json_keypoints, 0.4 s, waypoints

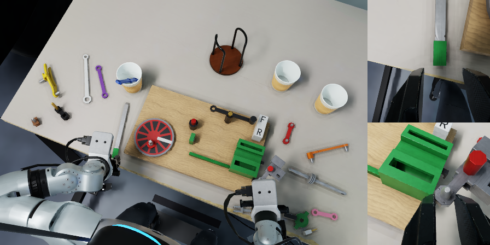R 263 -165 108, 77 26 -58, 45 -87 20, 16. L 168 216 52, 47 15 -87, 30 -95 0, 34. Camera 61 -52 944, 30 14 -94, 43 -90 0
{"right": {"points": [170.7, -196.6, 177.5, 254.9, -149.4, 104.1, 271.0, -180.6, 111.3]}, "left": {"points": [111.2, 197.8, 156.4, 176.1, 190.2, 52.1, 159.8, 241.5, 52.2]}}

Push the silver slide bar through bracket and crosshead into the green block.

{"right": {"points": [168.2, -96.6, 185.3, 244.5, -42.0, 109.8, 256.9, -57.1, 114.1]}, "left": {"points": [111.4, 197.7, 156.4, 176.3, 189.7, 52.1, 159.6, 242.1, 52.2]}}
